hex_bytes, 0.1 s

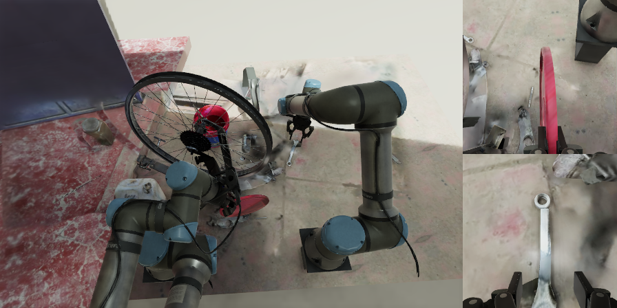R 322 1176 803, -15 90 -40, -93 0 36, 54. L -4 860 331, 46 88 10, 22 0 -97, 10. Camera 1245, -2 85 52, 100 2 0

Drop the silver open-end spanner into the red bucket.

8357FB878800800800617800800800800800800FF3
